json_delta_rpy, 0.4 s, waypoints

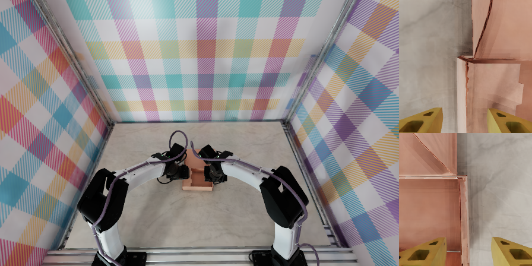R 330 -72 58, 22 5 -97, -4 -100 -6, 35. L 348 83 53, 25 -22 -94, -3 -98 22, 35. Camera -56 -8 860, 64 0 -77, -1 -100 -1

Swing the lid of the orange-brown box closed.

{"right": {"position": {"x": 25.8, "y": 3.5, "z": 40.7}, "rotation": {"roll": 1.2, "pitch": -2.6, "yaw": 1.7}, "grip": 0.73}, "left": {"position": {"x": -2.9, "y": -0.8, "z": -13.7}, "rotation": {"roll": 1.1, "pitch": 1.4, "yaw": 0.5}, "grip": 0.38}}
